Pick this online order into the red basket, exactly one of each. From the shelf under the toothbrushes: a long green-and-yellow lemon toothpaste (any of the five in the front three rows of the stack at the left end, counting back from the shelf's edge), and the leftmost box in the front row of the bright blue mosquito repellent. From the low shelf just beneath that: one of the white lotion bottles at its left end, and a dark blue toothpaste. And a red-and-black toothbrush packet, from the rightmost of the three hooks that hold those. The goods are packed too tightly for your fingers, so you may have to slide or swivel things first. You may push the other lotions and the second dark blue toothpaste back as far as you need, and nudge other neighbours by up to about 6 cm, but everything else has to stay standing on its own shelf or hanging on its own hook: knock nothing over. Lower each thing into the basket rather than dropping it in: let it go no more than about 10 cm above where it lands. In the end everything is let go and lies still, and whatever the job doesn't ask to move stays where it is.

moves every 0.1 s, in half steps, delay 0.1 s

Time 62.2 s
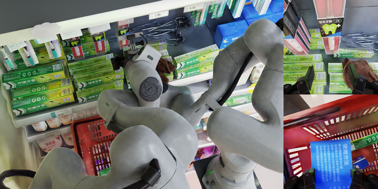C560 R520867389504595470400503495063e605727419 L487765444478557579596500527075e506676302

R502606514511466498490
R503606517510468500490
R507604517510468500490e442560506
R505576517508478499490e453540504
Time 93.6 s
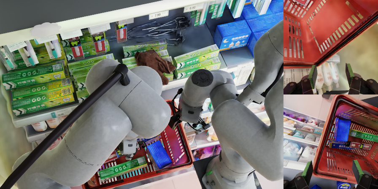C560 R541834404489599499420491441084e619682396 L449841388431571512457472414068e494683349

L445464527508546524505
L436476530512544524509
L428488532514544523505
L419508533515538519510e572586470
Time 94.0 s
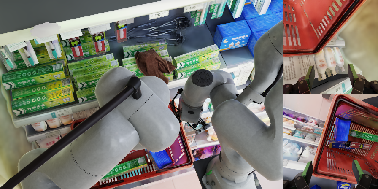C560 R541834404489599499420491441084e619682396 L440833390428561532441470425077e500684342

L415520536516532515506e572606482
L413532534514526513510
L413538534514522511505
L415544534513520506500
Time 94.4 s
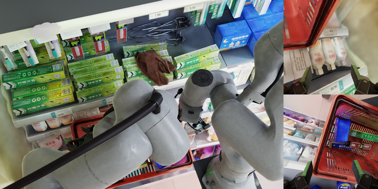C560 R541834404489599499420491441084e619682396 L426834392430553548433473431087e508694339

L421550537513520504500e528622529
L422556541516520501500
L420562541517520497500
L419568537514520490500
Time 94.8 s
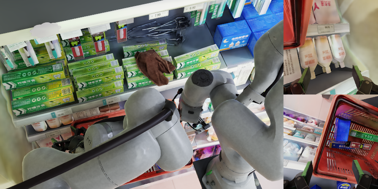C560 R541834404489599499420491441084e619682396 L414837395436548560425480437088e511707342

L417568533510518488500
L426564528508514489500
L439560522506510487500
L452556520504510487500e461560564
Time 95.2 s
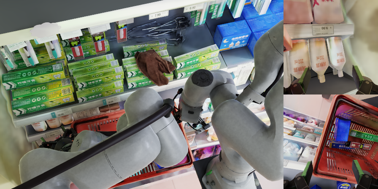C560 R541834404489599499420491441084e619682396 L403842398445548568419489443088e509718349

L463552516502508486500e462550556
L467546513502506490500
L472542511501506492500
L478540510501504494500
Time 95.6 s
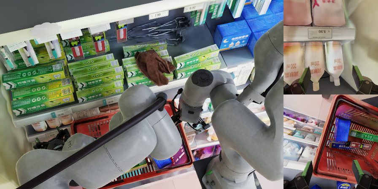C560 R541834404489599499420491441084e619682396 L400845399450550571416495445088e506722354

L479540506499504494500
L479542505499504494500
L477544504499506492500
L475542502499504492500
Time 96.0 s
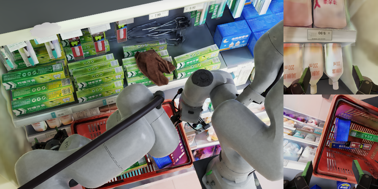C560 R541834404489599499420491441084e619682396 L398846399454552572415498447088e505724356

L477540502e470534533
L481534503
L485532506
L489530506
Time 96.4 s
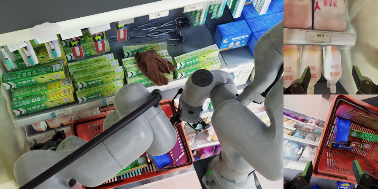C560 R541834404489599499420491441084e619682396 L396848399456553573415501448088e503726358

L491528507
L489524504
L489518502
L492510501
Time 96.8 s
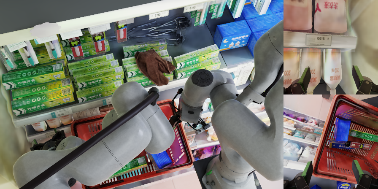C560 R541834404489599499420491441084e619682396 L396851399457554572415502448088e501728359

L496504499
hold
L506496501
L506494501
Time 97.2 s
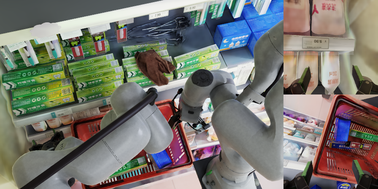C560 R541834404489599499420491441084e619682396 L395852399456554572415501448088e501730360

L506494501
L504494501
L504494501
L504494501
L504494501
L504494501
L504494501
L504494501
L502494498
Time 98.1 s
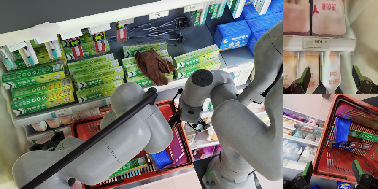C560 R541834404489599499420491441084e619682396 L395852400457554573414501448088e501729360

L500494498
L499494496
L499494496
L499496496
L498496498
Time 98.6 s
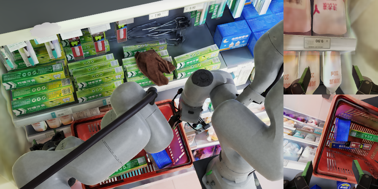C560 R541834404489599499420491441084e619682396 L395852399457554572414501448088e501729360

hold
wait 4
L489508514
L481518527500500502500
L473528540
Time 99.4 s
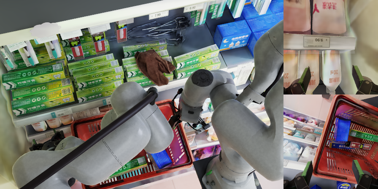C560 R541834404489599499420491441084e619682396 L395851400456553573414501448088e500729360

L467540549
L461548548e450534546
L455552547496500501500e443536551
L456550543
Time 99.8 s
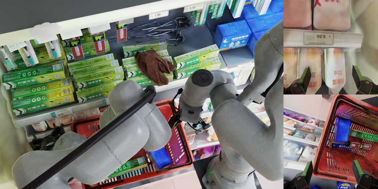C560 R541834404489599499420491441084e619682396 L394851406457552574414501449088e499729362

L458546544
L464544543
L470542544e456528533
L476540532e463528526
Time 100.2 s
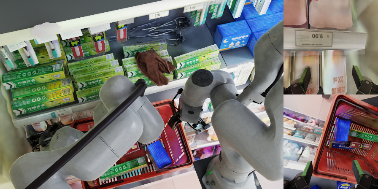C560 R541834404489599499420491441084e619682396 L390853412456552573414500449088e493729367

L480538521
L482536511496500499460
L485534507496500499460
L486534508496502499460
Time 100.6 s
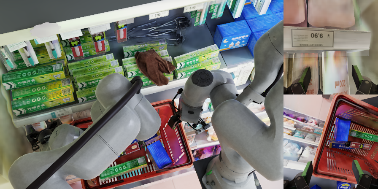C560 R541834404489599499420491441084e619682396 L389854414456552573414500448071e491729369

L489532506496502499460
L491526505498500500460
L496524499498500500460
L501524494496500499460
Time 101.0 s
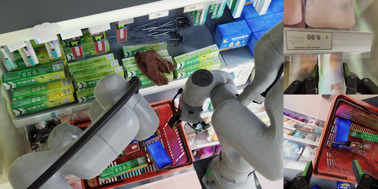C560 R541834404489599499420491441084e619682396 L387855416456551573414500449052e490731370

L501524494496500499460
L501524494
L501524494
L501522494
L501522494
L501522494
L501522494
L501522494
L501522494
L501506494
L499490496
L499474496
L499458496
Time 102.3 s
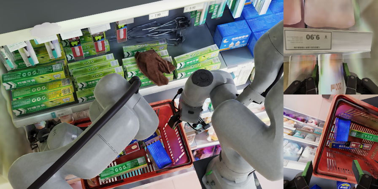C560 R541834404489599499420491441084e619682396 L387855416456552573414499449052e490731370

L501458496
L505460497
L520464475505494497490
L534468455505492495490
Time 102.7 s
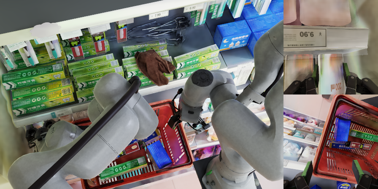C560 R541834404489599499420491441084e619682396 L385855416456554572414496450052e490730370

L547468437505490495490
L555466426505488495490
L549466439507490497490
L549466439507492497490
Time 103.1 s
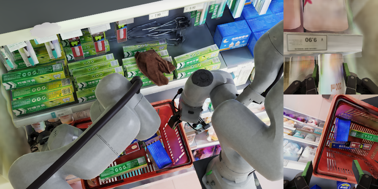C560 R541834404489599499420491441084e619682396 L389855411455554571415498447052e492729368

L544472430502492498490
L544474422502490498490
L539476426500492498490
L539480424498494498490e524456480
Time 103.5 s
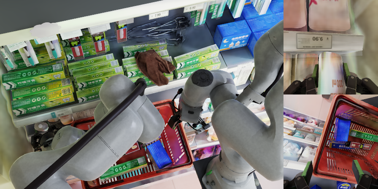C560 R541834404489599499420491441084e619682396 L392854408453553571416499445052e494728366

L535482425498494498490e519458481
L535486423496492497490
L536488419496492499490
L537490415494494499490
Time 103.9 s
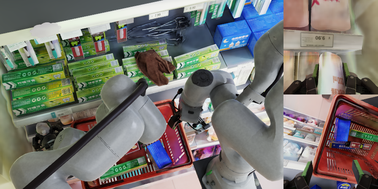C560 R541834404489599499420491441084e619682396 L393853407452552571417501444051e495726366

L539492411494494499490
L538492409492494499490
L536494411492494499490
L535494415490496498490
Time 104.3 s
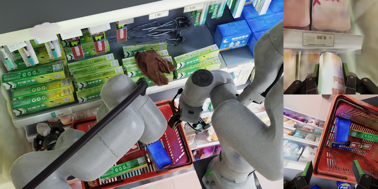C560 R541834404489599499420491441084e619682396 L394852407452550572418501443050e495726365

L533496414490496498490
L533498416490496498490
L533498416490496498490
L533498416490496498490
L533498416490496498490
L533498416490496498490
L526490433490498498490
L519484450490498500490
L512478467492498501490
L505470485492500501490
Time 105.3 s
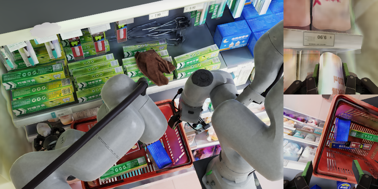C560 R541834404489599499420491441084e619682396 L394852406452550572418501443050e495725365

L505472485492498499490
L505472483
L507472481
L509472481
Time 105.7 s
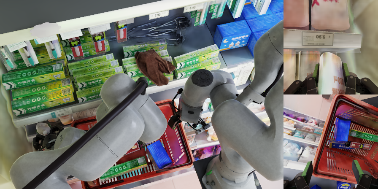C560 R541834404489599499420491441084e619682396 L393852407452553570417499444050e495724366

L514472468
L520472457
L523476449
L526480452
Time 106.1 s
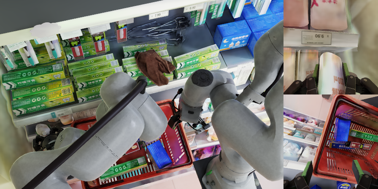C560 R541834404489599499420491441084e619682396 L394851402451554568418499442050e495722365

L524478466
L519474481508502503490
L514472488510502504490e512482488
L512470490512502502490e510482488
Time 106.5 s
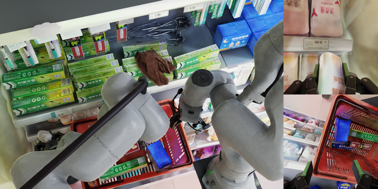C560 R541834404489599499420491441084e619682396 L397852397452557567418497443050e496721364

L512468488512500502490
L511468486512500502490
L510468488511500504490
L509468493511500504490
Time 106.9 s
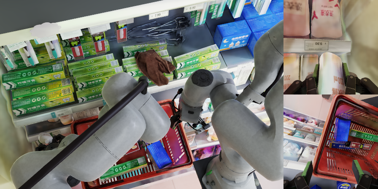C560 R541834404489599499420491441084e619682396 L398852395452557567418498443050e497720364

L506468499511500504490
L506468503511500504490
L505466505513500504490
L505468505511500504490
L505468505511502504490
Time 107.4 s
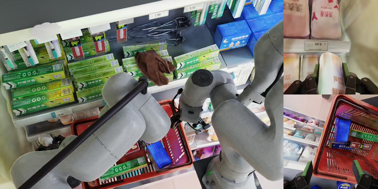C560 R541834404489599499420491441084e619682396 L398851394452556567418498443050e497720363

L508472503510502504490
L506480501506502503490
L504490501
hold
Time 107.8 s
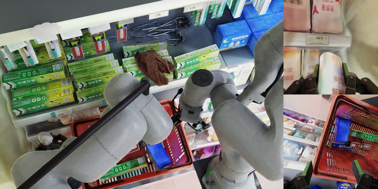C560 R541834404489599499420491441084e619682396 L399848394452553570418499443050e498719362

hold
L495504503
L496504501
L496504501
L496504501
L496504501
L496504501
L496504501
L496504501
L496504501
L496504501
L497504504
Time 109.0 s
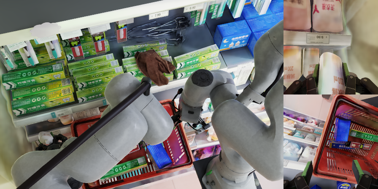C560 R541834404489599499420491441084e619682396 L399847394452553570418499443050e499718362

L499504504
L501504504
L502504502
hold
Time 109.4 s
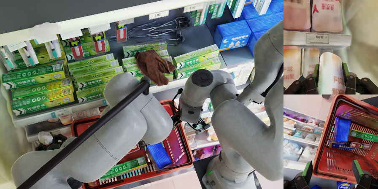C560 R541834404489599499420491441084e619682396 L399848395451553570418499443050e498718362

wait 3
L517496505498500498490
L536490512499500496490
L564480519497500493490
L588472521494500489490
L600464519494502489490
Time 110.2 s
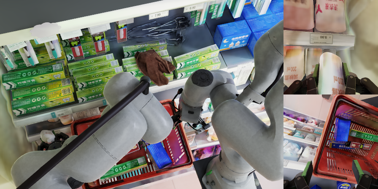C560 R541834404489599499420491441084e619682396 L402848397453553570417500444050e498716362

L608462519492504488490
L609460513492504488490e498394463
L601462505492504488490e494400466
L598472498490506488490
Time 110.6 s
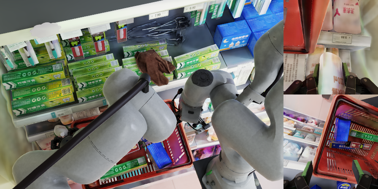C560 R541834404489599499420491441084e619682396 L418845402458558569416503446050e499705358

L598482494488508490490
L597490492488510490490
L599510493485514491490
L599526493483514491490
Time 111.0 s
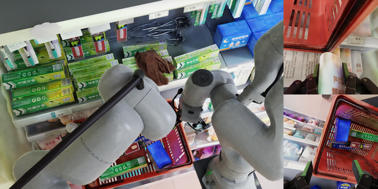C560 R541834404489599499420491441084e619682396 L430845403463563568414505448050e498697356

L594538494483514493490e503494492
L586554496481514493490e501512504
L576568497479514494490
L562574496478512496490
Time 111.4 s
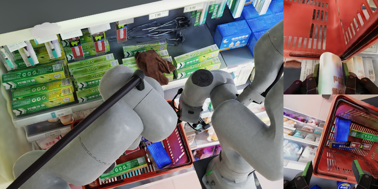C560 R541834404489599499420491441084e619682396 L443850403469569566411504454050e498697355

L547590496478512496490
L539604497478510498490
L534608494478510498490
L530614491476510498490e486582544
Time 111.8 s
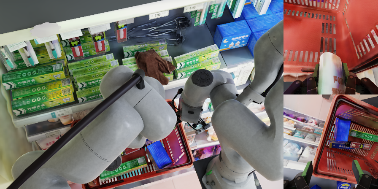C560 R541834404489599499420491441084e619682396 L450861404472574561410501457050e498703358

L528616491476510496490e480584545
L526612490478510496490
L522612492479510494490
L522614492479510494490
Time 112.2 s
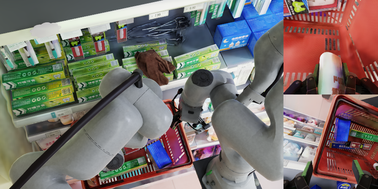C560 R541834404489599499420491441084e619682396 L452873404474578557409499460050e496713363

L522610490479508494490
L524612492481508495490e466588533
L524616492481510495490e460590534
L521612494483510493490
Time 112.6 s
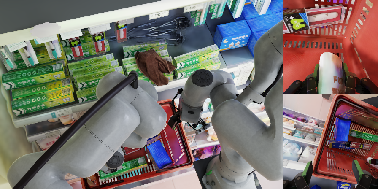C560 R541834404489599499420491441084e619682396 L454886405477581553408498462050e492723368

L517604493483508493490
L514590490485506493490
L516578489487506494490
L519566485487508494490e467550515
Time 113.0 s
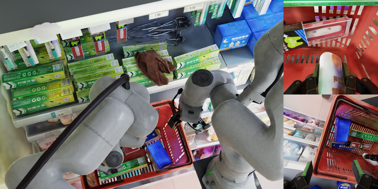C560 R541834404489599499420491441084e619682396 L454900407479584550407498464050e486734372

L521556483487508494490e467540513
L519544483489506494490
L515536484489504494490
L515534482491504494490
